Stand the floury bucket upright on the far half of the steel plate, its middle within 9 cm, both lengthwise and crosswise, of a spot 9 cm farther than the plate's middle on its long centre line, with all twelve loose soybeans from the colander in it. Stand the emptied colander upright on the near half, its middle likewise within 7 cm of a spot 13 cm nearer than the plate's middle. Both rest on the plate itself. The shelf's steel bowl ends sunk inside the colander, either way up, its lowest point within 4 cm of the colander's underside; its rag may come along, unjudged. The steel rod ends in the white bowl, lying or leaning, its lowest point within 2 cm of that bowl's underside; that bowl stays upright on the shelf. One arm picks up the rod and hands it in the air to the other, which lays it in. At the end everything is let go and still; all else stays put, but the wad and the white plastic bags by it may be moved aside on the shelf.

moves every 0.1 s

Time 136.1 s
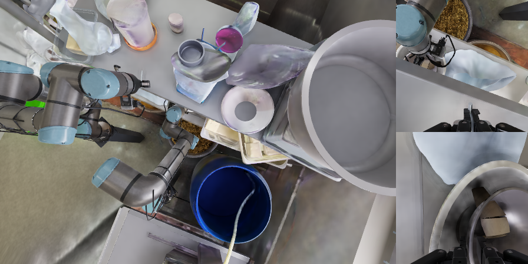C586 R484776324520588544535452580017 L437674318501593538400500503005

R496481491505500498500
R496481491505500498500
R496482491505500498500
R497483492505500498500
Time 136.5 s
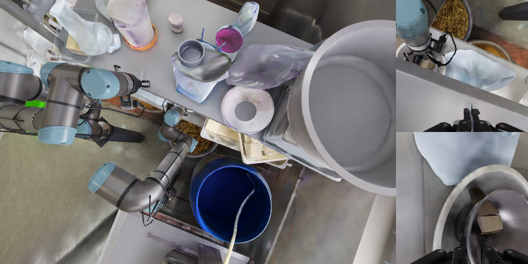C586 R483772322522585547534448578017 L437674318501593538400500503005

R497486493504500498500
R498489495503500498500
R499493497
R499496498
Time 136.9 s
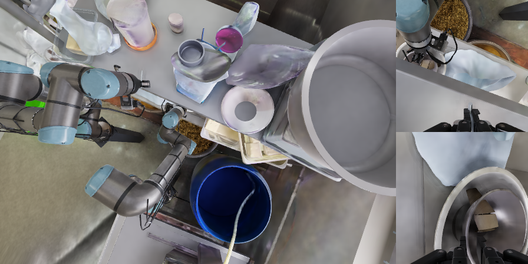C586 R482769321523584550533445577017 L437674318501593538400500503005

R500498499
R500499499
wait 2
L500500498500502501495
L501498493500506501495
L503496485501513502495
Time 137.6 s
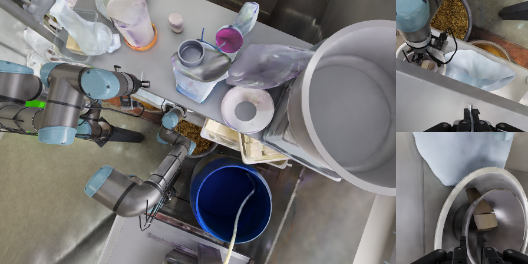C586 R482769321523583550533445577017 L437674318502593538400500505005

L504494474502521503495
L505491464503530505495
L506490454504539506495
L506488445505546507495
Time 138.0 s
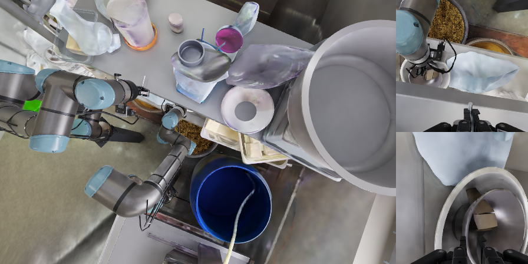C586 R482769321523583550533445577017 L438672310507592538404496527005

L505486438506553508495
L503485432508558509495
L501484427510562509495
L498483425511564509495
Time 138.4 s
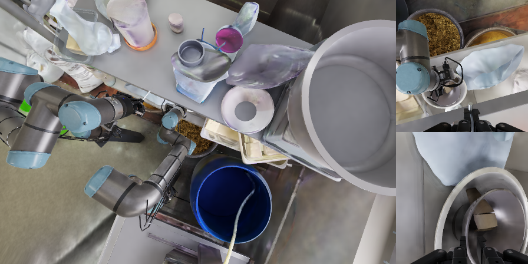C586 R482769321523583550533445577017 L439669295519591538427487567005

L495483424513565509495
L492483424514565508495
L489484426515564508495
L487485430515562507495
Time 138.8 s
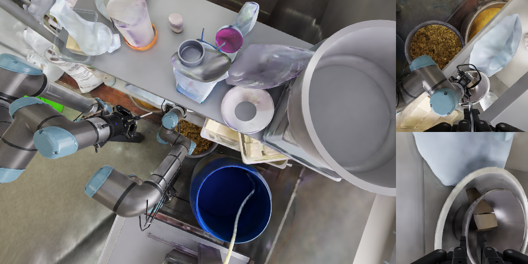C586 R482769321523583550533445577017 L438664276532588534472474593005

L486486435515559506495
L485487441515554505495
L485489448514548504495
L486490455513541503495
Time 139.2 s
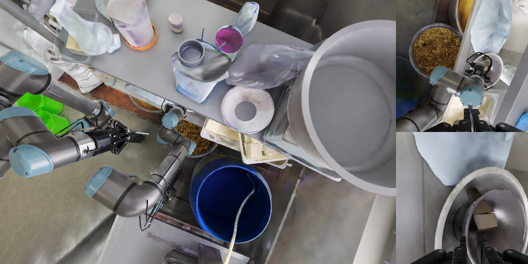C586 R482769321523583550533445577017 L434661262542586527517463591005

L488492464510533502495
L491494474508524501495
L494497483505516500495
L496498491503509500495
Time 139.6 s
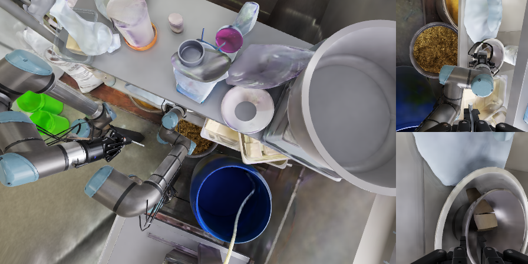C586 R482769321523583550533445577017 L432660255547585523537457582005

L498500495501505500495
L499500498
hold
hold
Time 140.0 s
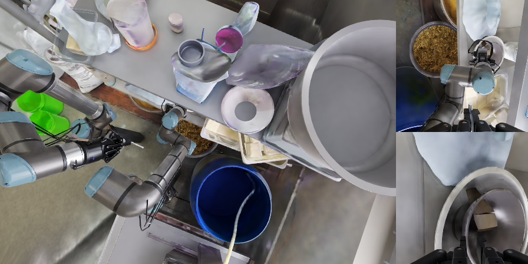C586 R482769321523583550533445577017 L432659254548585522540456581005

hold
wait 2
R505498495499500500500
R519493482496502500500
R538486462492504501500
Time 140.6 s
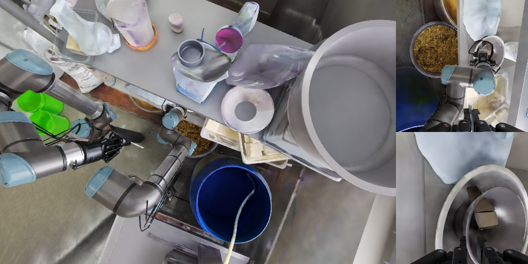C586 R484768319524584549533446577017 L432659254548585522540456581005

R555478440487506501500
R566472418483508502500
R568468402481508503500
R562467396481508504500
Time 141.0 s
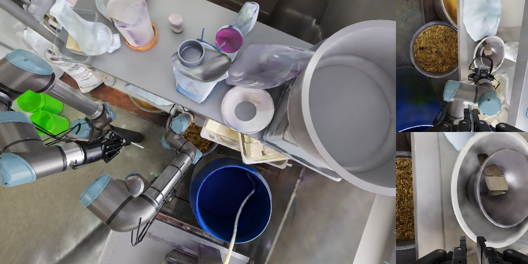C586 R498763302525590537539456581017 L432659254548585522540456581005

R550469402484507505500
R535476421487506504500
R521483446492504503500
R511490467495502502500
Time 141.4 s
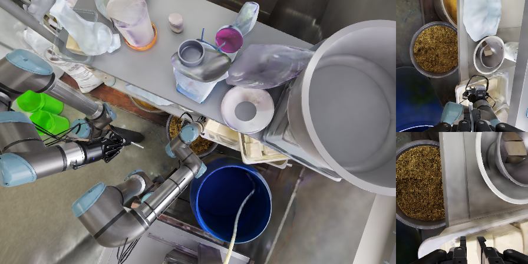C586 R508757282523594525544467583017 L432660254548585522540456581005

R505495483
R502497491
R501499496
R501499498
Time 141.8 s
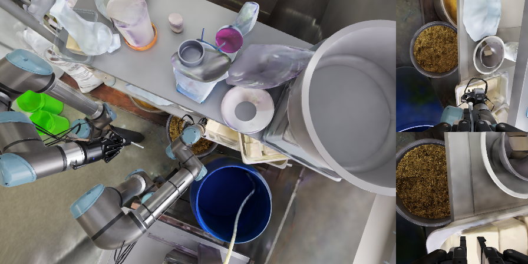C586 R509756279522595523545469584017 L432659254548585522540456581005

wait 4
R500499500
R501496499
R502491497500499501500
R504484494499498503500
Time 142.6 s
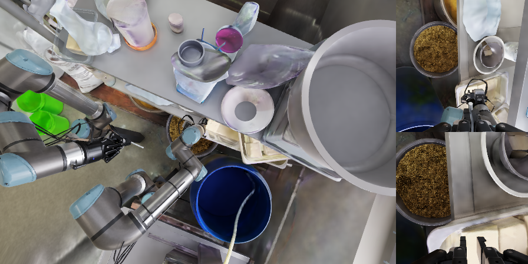C586 R509755279522595523545469584017 L432659254548585522540456581005

R505477490499497505500
R505469487499496506500
R504461483499495508500
R503454479499495509500
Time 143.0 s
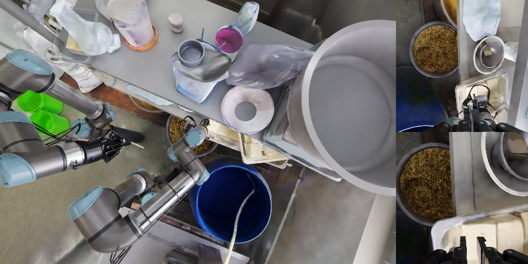C586 R511748276517596523544472586017 L432659254548585522540456581005

R501446476500494510500
R497439472500494511500
R493432468501493512500
R487426465502493512500
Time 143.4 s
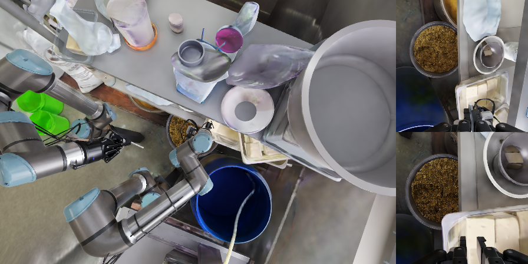C586 R511734269507597523541476588017 L432659254548585522540456581005

R480421462504493513500
R473416460505493513500
R465413459506494513500
R458410459507494513500
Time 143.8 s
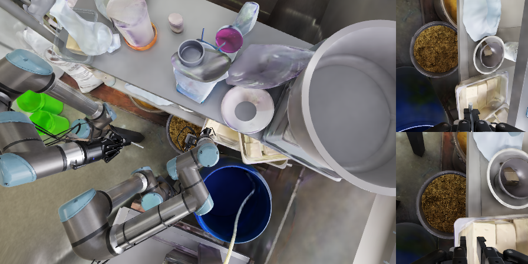C586 R505714260496596526539477589017 L432659254548585522540456581005

R450409460509495512500
R443409462510495512500
R436411464511496511500
R430413468512496510500
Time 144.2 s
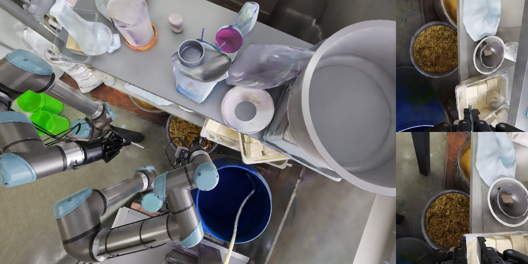C586 R492693251485593533537474589017 L432659254548585522540456581005

R426417472512497510500
R423421477513497509500
R422426482513498508500
R422432486513499507500
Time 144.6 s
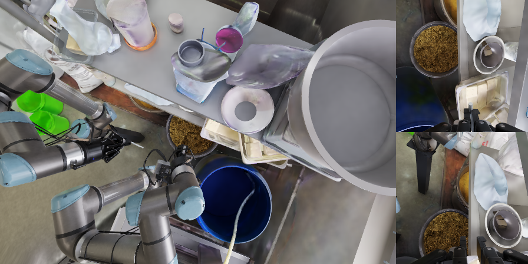C586 R475673244477588542537468587017 L432659254548585522540456581005

R425439491512499505500
R429446495512500504500
R434453498511500504500
R441460500510501503500
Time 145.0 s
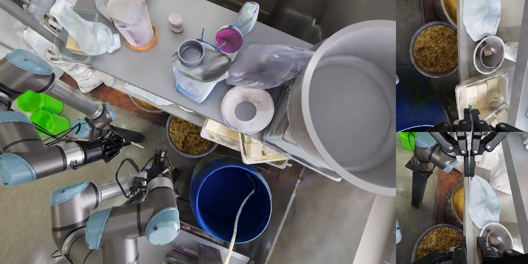C586 R457660243474582550538461584017 L432659254548585522540456581005

R450467502508501503500
R460475503507501502500
R471482503505501501500
R482489502503500501500
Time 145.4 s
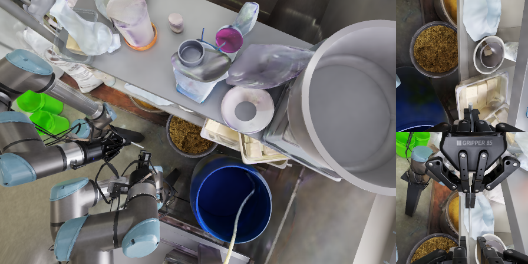C586 R447653243473579555539457581017 L432659254548585522540456581005

R490494501
R495497501
R498498501
hold
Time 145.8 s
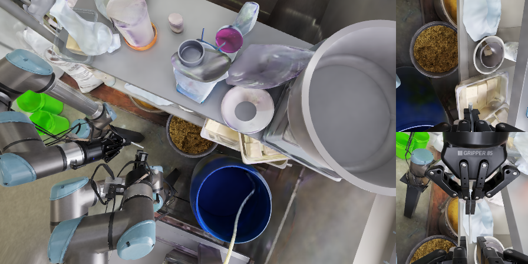C586 R445652243472578556539456581017 L432659254548585522540456581005

hold
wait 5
R500502500500500500513
R499503501500500500513
R498506503500500500513
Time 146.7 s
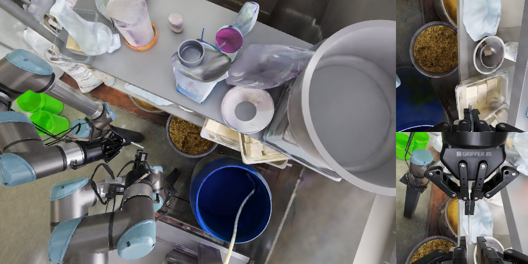C586 R445652244472578556540456581024 L432659254548585522540456581005

R498508505500500499512
R497510507
R497512508
R497511508
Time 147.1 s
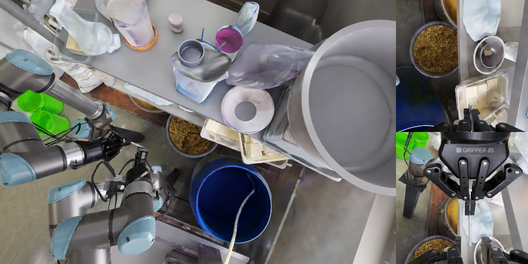C586 R445654245472578556539456581030 L432659254548585522540456581005

R496511508
R496510507
R497510507
R497509506
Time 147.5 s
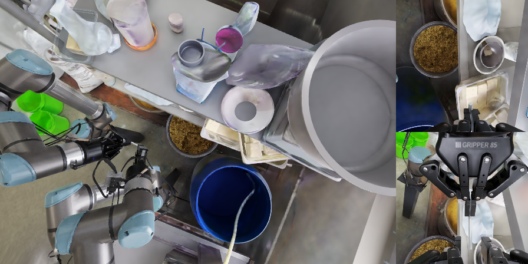C586 R444656247473578556539456581030 L432659254548585522540456581005

R497508506
R497508505
R498507505
R498507504
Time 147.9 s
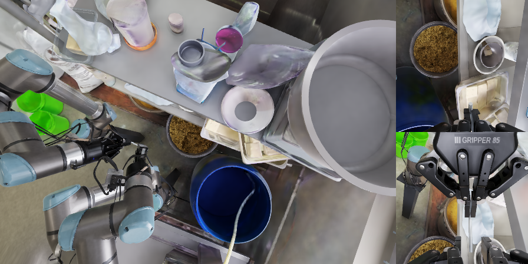C586 R443658248473578556539456581030 L432659254548585522540456581005

R498506504
R498505503
R498504502
R498504502
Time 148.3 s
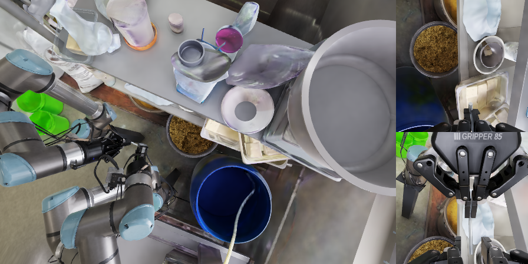C586 R443659249473578556539456581030 L432659254548585522540456581005

R499504502
R499504502
R499504502
R499504502
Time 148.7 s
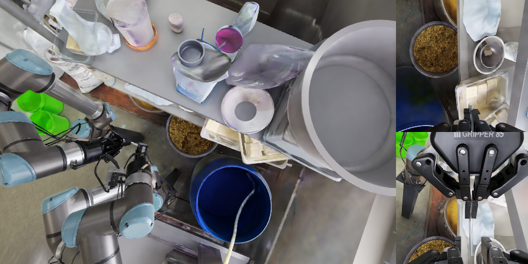C586 R443660249473578556539456581030 L432659254548585522540456581005

R499504502
R498504502
R499503502
R499503502
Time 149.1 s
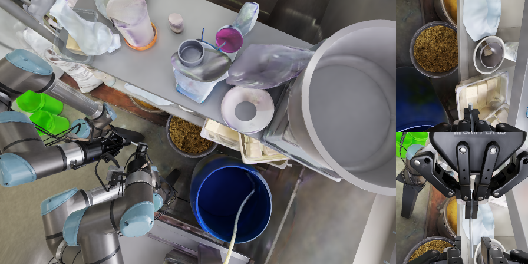C586 R442661250473578556539456581030 L432659254548585522540456581005

R499503502
R499503502
R499503502500500500470
R499502501500500500470
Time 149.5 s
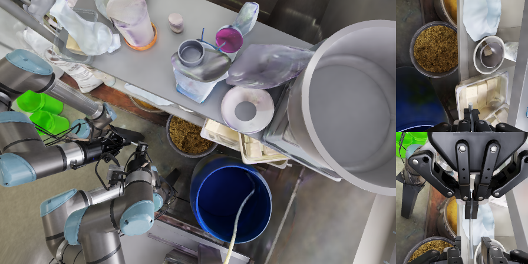C586 R442661250473578556539456581030 L432659254548585522540456581005

R499502501500500500470
hold
R500501500500500500486
R500500500500500500495
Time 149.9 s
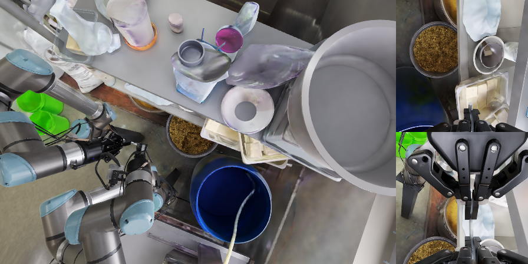C586 R442662251472578556539456581005 L432659254548585522540456581005

R500500499500500500495
R500500499500500500495
hold
hold
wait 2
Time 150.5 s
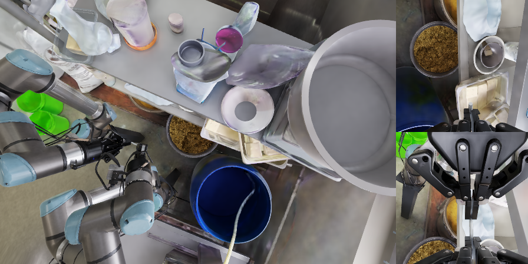C586 R442662251472578556539456581005 L432659254548585522540456581005

hold
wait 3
L500500500501500500520
L500500500501500500520
L500500500501500500520
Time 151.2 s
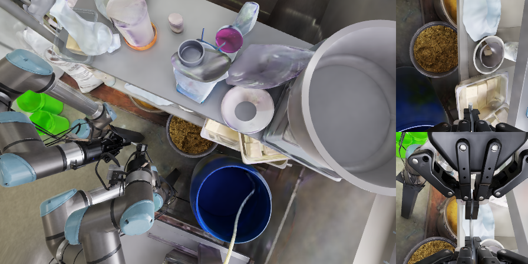C586 R442662250472578556539456581005 L432659254548585522540456581007

L500500500500500500520
L500500499500500500516
hold
hold
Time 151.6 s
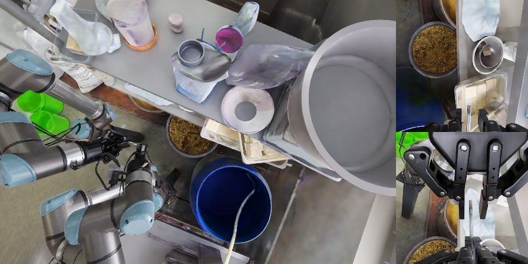C586 R442662250472578556539456581005 L432659254548585523540456580025

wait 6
L499499500
L499498500
L497495499
L495492499
L493489498
L492486497
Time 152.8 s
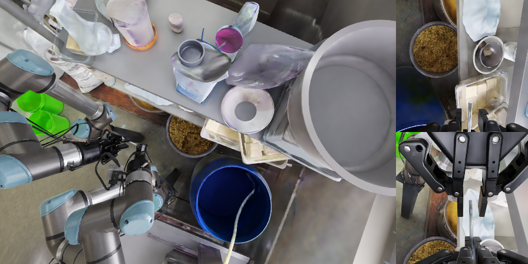C586 R442662250473578556539456581005 L431658253548585522540456581025

L491484496
L491483496
L491484496
L491485496
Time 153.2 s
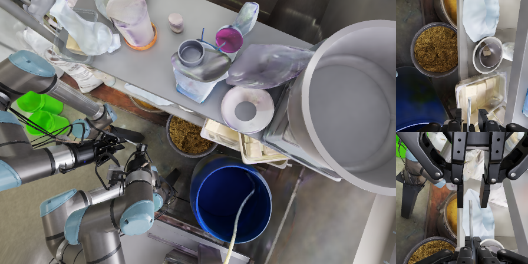C586 R442662250473578556539456581005 L429654252548585522540456581025

L493488497
L494491498
L497494499
L498496500
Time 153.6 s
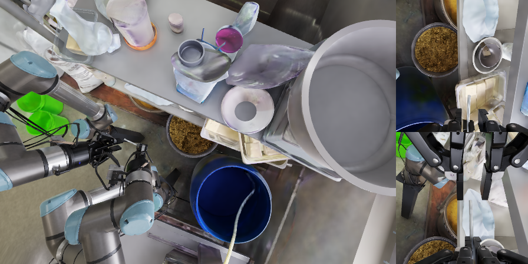C586 R442662250472578556539456581005 L427651252548585522540456581025

L499498500
hold
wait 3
R502500501499501500495
R507499502498503501495
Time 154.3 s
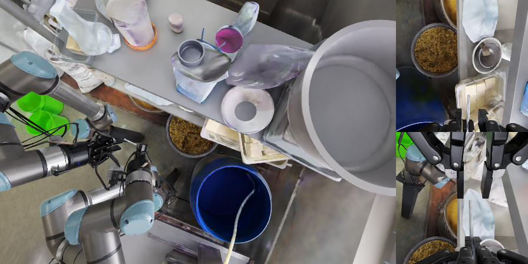C586 R442662250473578556540456581005 L427651252548585523540456580025

R516497503497506502495
R528494505495509503495
R540492508494513505495
R552491510492517506495
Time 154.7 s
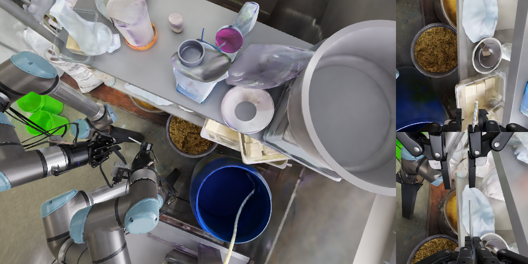C586 R448661252474580555546460579005 L427651252548585523540456580025

R563490513491521507495
R574491516490524508495
R583491519489527508495
R592493522489530509495
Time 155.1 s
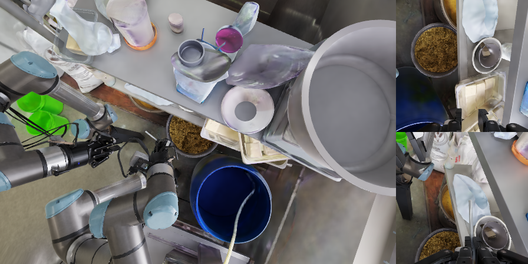C586 R464658255479582553563470572005 L427651252548585523540456580025

R599494525489533509495
R604497528489535509495
R608500531490537509495
R610503533491538509495
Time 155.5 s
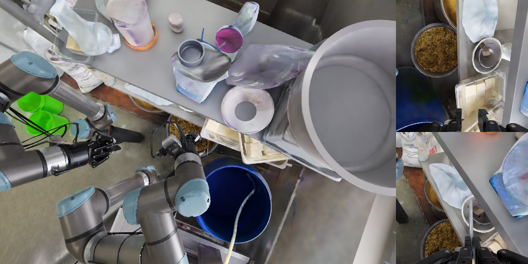C586 R489658261487586550583482553005 L427651252548585523540456580025

R611506535492539509495
R610509536494539509495
R607512537495538508495
R603514537496537508495
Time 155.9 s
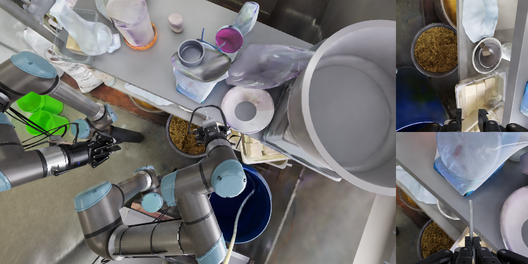C586 R515659269496588547596491525005 L427651252548585523540456580025

R597516536497535507495
R589517534498533506495
R581518532499531505495
R571517529500527505495
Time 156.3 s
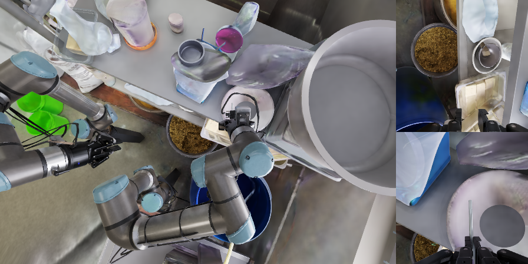C586 R537663277504589545600497497005 L427651252548585523540456580025

R560516525500523504495
R547513521501519503495
R534510515501514502495
R522506510501509501495
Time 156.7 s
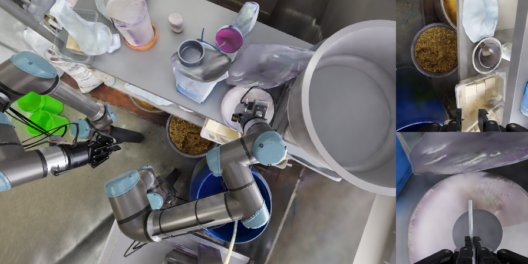C586 R549667282509589544598500481005 L427651252548585523540456580025

R513503506500505501495
R506501504
R503500502
hold
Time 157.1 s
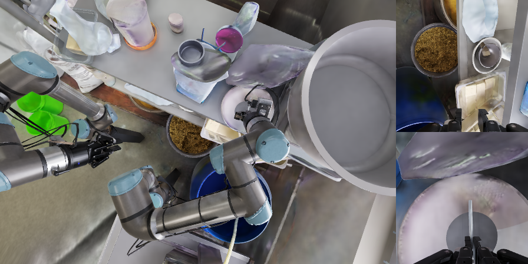C586 R552667283510589544598500478005 L427651252548585523540456580025

hold
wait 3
R500501500
R500503500
R501507500
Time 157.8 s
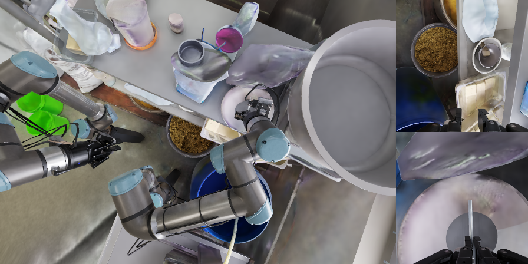C586 R552668283510589544597500478005 L427651252548585523540456580025

R502511500
R502510500
R502510499
R502510499
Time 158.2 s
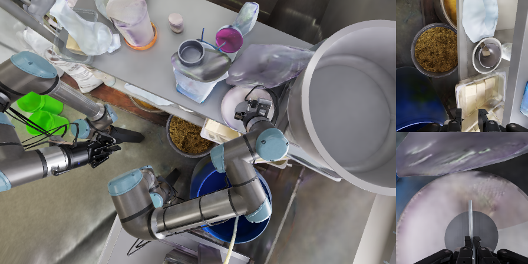C586 R552670284510589544597501478005 L427651252548585523540456580025

R502511499
R502510499
R502510499
R502509499
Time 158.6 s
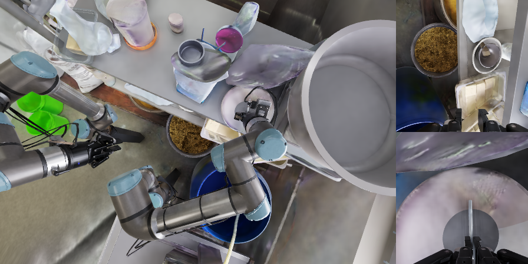C586 R553673284510589544597501478005 L427651252548585523540456580025

R502508499
R502508499
R502507500
R502506500
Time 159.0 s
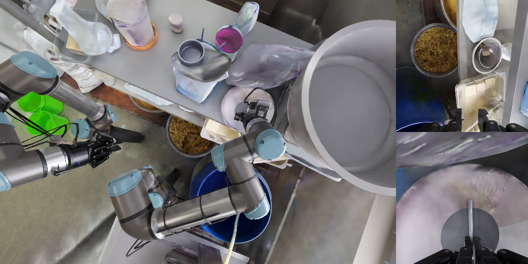C586 R553675284510589544597501478005 L427651252548585523540456580025

R501505500
R501505499
R501504499
R501504499
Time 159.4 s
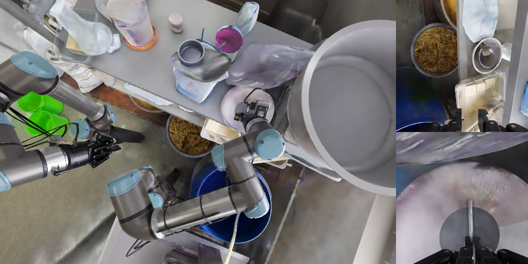C586 R554676284510589544597501478005 L427651252548585523540456580025

R501504499
R501504499
R501503499
R501503500
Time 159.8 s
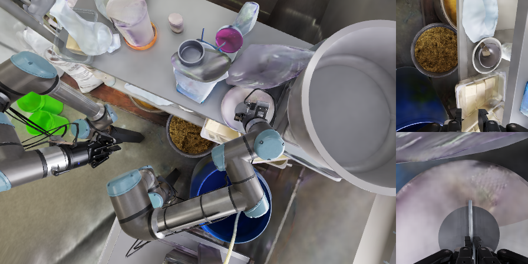C586 R554677283510589544597501478006 L427651252548585523540456580025

R501503500
R501503500
R501503500
R501503500
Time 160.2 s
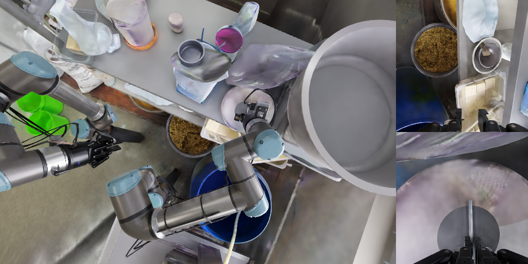C586 R554678284510589544597500478006 L427651252548585523540456580025

R501503499
R500503499
R500502499
hold
